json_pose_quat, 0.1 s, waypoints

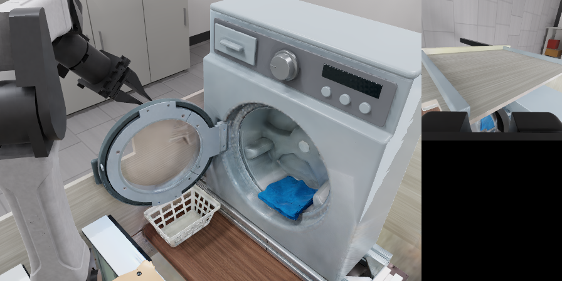R 285 222 318, 64 -3 -77, 77 7 63, 12. Camera -41 -324 688, 54 59 -60, 74 -67 0
{"arm": {"position": [0.285, 0.222, 0.318], "rotation": [0.258, 0.644, 0.685, 0.221], "gripper": 0.012}}

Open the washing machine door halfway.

{"arm": {"position": [0.268, 0.166, 0.321], "rotation": [0.259, 0.657, 0.662, 0.250], "gripper": 0.014}}
